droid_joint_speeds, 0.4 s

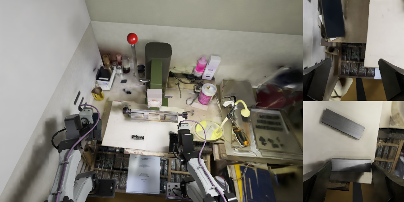R joints 11 57 16 -10 6 8, 227 -198 27, 64 2 -77, 2 -100 -1, 70. L joints 14 53 33 -26 10 10, 253 268 114, 70 0 -71, 0 -100 1, 87. Camera -83 -37 947, 54 0 -84, 4 -100 2

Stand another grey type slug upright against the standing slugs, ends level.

[0.71, 0.36, 0.35, -0.13, 0.55, 0.91, 0.32, 0.00, 0.00, 0.00, 0.00, 0.00, 0.00, 0.00]
